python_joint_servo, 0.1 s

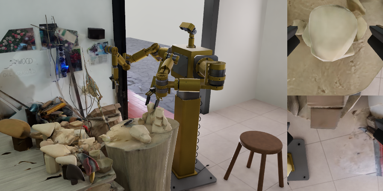R joints -47 40 86 -100 58 134 28, 437 -459 86, 3 1 -100, 2 -100 -1, 91. L joints 1 102 -12 -101 -79 120 -142, 319 123 138, 34 12 -93, 32 -95 -1, 81. Camera 939 1677 841, -32 -88 -34, -94 34 0
right.servo_j([-0.826, 0.705, 1.497, -1.749, 1.004, 2.344, 0.488])
right.gripper.move(0.091)
left.servo_j([0.018, 1.781, -0.201, -1.754, -1.387, 2.095, -2.477])
left.gripper.move(0.081)

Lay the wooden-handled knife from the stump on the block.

right.servo_j([-0.836, 0.716, 1.492, -1.770, 0.989, 2.322, 0.502])
right.gripper.move(0.087)
left.servo_j([-0.003, 1.786, -0.219, -1.745, -1.406, 2.106, -2.470])
left.gripper.move(0.082)
